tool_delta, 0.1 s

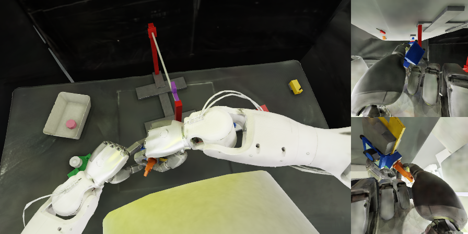R -68 618 140, -31 92 -24, 88 19 -44, 12, tips -45 -86 194, -43 -105 195, -27 -77 97, -7 -79 92, 11 -86 82. L -97 676 192, 63 63 46, 10 -65 76, 42, tips -51 68 197, -52 122 197, -27 78 98, -5 80 93, 13 86 84. Camera 800, 0 91 42, 100 0 0

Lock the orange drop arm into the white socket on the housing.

R500498499496500498488t500500500r500500500 L500504499504500506458t500500500i500500500r500500500
